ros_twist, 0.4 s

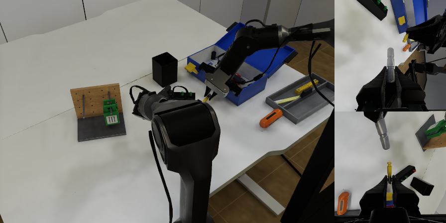R 338 -19 151, 27 23 -94, 87 36 34, 9. L 270 93 142, 3 -71 -71, -28 -68 67, 18. Camera -230 524 803, 61 -41 -68, -56 -83 0

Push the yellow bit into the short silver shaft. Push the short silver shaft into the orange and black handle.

right_twist: {linear: {x: -0.004, y: 0.008, z: 0.001}, angular: {x: 0.00, y: 0.00, z: 0.00}}
right_gripper: {position: 0.000}
left_twist: {linear: {x: 0.027, y: 0.000, z: 0.040}, angular: {x: 0.04, y: -0.85, z: -0.79}}
left_gripper: {position: 0.000}
